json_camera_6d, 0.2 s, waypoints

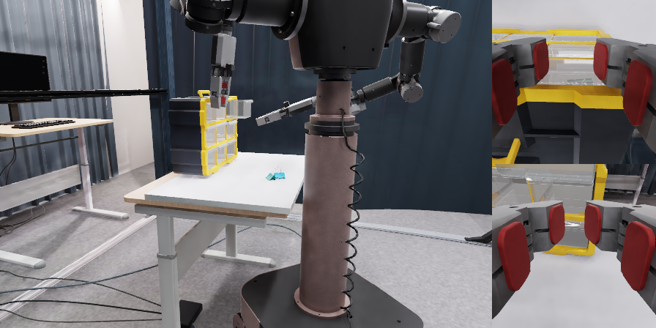R 60 -200 1565, -93 31 22, 16 -21 96, 26. L -108 -232 1310, -12 95 29, -32 24 -91, 51. Camera 355, 0 -97 -23
{"right": {"position": [0.060, -0.200, 1.565], "rotation": [-0.341, -0.929, -0.144, 0.165, -0.210, 0.964], "gripper": 0.026}, "left": {"position": [-0.108, -0.232, 1.310], "rotation": [0.939, 0.200, -0.281, -0.325, 0.241, -0.915], "gripper": 0.051}}

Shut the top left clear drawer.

{"right": {"position": [0.061, -0.215, 1.563], "rotation": [-0.337, -0.930, -0.150, 0.165, -0.215, 0.963], "gripper": 0.026}, "left": {"position": [-0.111, -0.232, 1.312], "rotation": [0.937, 0.202, -0.284, -0.328, 0.239, -0.914], "gripper": 0.051}}
